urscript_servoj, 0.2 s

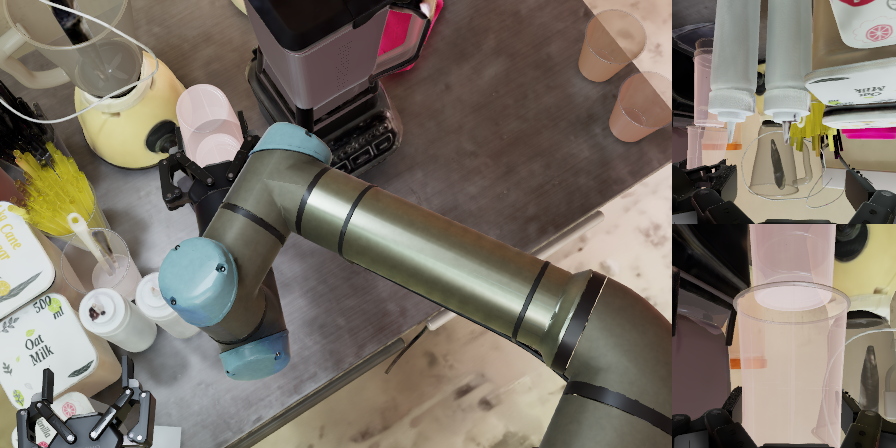R joints 119 -52 62 8 136 194, 721 27 285, 93 -31 -22, 32 95 0, 75. L joints 83 -76 140 -230 -108 4, 546 295 266, 89 -40 -23, 41 91 -1, 87. Camera 303 107 1218, 23 -15 -96, -54 -84 0
servoj([2.0826, -0.9100, 1.0881, 0.1339, 2.3809, 3.3873]) # right
rq_move(37) # right
servoj([1.4546, -1.3313, 2.4440, -4.0178, -1.8781, 0.0778]) # left
rq_move(1) # left

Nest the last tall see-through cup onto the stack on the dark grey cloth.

servoj([2.0837, -0.8796, 1.1598, 0.0334, 2.3808, 3.3874]) # right
rq_move(38) # right
rq_move(0) # left
